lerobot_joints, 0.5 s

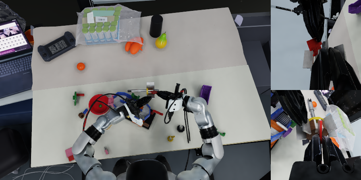R joints -46 -51 15 5 16 -6 60, 363 -67 201, 44 84 -33, 72 -11 68, 3. L joints -51 46 -44 0 19 -21 -4, 345 -24 184, 46 -89 0, -18 -9 -98, 3. Camera 64 33 1021, 36 0 -93, -1 -100 -1
{"right_j1.pos": -46.2, "right_j2.pos": -50.8, "right_j3.pos": 15.0, "right_j4.pos": 5.4, "right_j5.pos": 15.6, "right_j6.pos": -6.3, "right_j7.pos": 60.4, "right_grip.pos": 3, "left_j1.pos": -50.5, "left_j2.pos": 46.5, "left_j3.pos": -44.0, "left_j4.pos": 0.4, "left_j5.pos": 19.2, "left_j6.pos": -21.2, "left_j7.pos": -4.3, "left_grip.pos": 4}

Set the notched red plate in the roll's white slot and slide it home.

{"right_j1.pos": -60.7, "right_j2.pos": -57.7, "right_j3.pos": 24.3, "right_j4.pos": -17.8, "right_j5.pos": 10.4, "right_j6.pos": 34.2, "right_j7.pos": 61.3, "right_grip.pos": 0, "left_j1.pos": -50.5, "left_j2.pos": 46.4, "left_j3.pos": -43.9, "left_j4.pos": 0.4, "left_j5.pos": 19.1, "left_j6.pos": -21.2, "left_j7.pos": -4.6, "left_grip.pos": 0}
